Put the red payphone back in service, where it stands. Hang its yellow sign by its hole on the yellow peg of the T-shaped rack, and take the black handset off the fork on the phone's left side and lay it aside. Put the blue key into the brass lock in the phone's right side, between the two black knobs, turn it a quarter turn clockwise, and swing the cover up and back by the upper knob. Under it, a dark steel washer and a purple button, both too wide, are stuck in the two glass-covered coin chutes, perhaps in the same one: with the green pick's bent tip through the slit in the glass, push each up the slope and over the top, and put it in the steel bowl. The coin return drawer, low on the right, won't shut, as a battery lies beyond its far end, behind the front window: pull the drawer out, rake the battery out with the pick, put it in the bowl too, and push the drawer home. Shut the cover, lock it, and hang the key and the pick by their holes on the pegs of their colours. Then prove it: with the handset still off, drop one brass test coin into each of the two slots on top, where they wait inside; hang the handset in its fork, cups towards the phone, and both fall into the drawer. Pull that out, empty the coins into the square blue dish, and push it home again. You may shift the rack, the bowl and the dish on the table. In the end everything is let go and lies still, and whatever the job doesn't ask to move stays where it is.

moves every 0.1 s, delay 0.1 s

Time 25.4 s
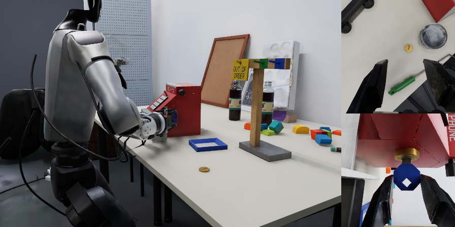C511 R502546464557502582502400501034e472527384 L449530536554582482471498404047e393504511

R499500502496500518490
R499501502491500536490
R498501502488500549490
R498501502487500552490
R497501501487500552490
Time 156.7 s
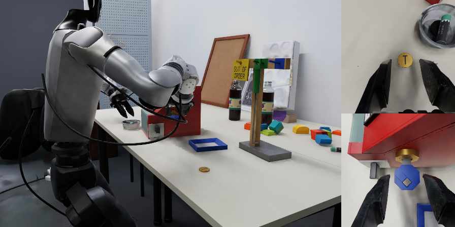C511 R500546464481574565597502525045e490515394 L456558528557572461444499417037e398509512

R498503500 L500501498
R499502500
R499502500
hold
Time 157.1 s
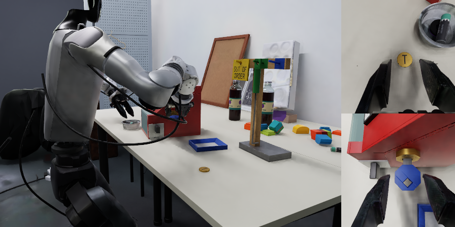C511 R500547464481574564597502526045e490515394 L455559528556572460443499418037e398509512

hold
hold
hold
R500500500500500499460 L502507498
R500500500500500499460 L504515497
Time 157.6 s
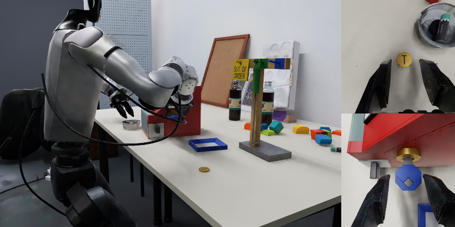C511 R500547464481575564597502526040e490515394 L456559528556572460443499418037e398509512

R499500500500500500467 L503518498
R499500500500500500467 L501517500
R500500500505500483467 L499510500
R501499500510500465490 L499505501
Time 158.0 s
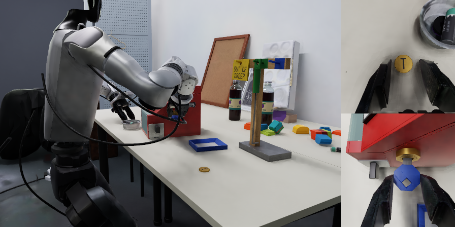C511 R500547464484575565597499525034e489516393 L457564526556572459442498418037e400513512

R501498501513499453490 L499501501
R501497501513499450490
R501497501513499450490
R501497501514499450490
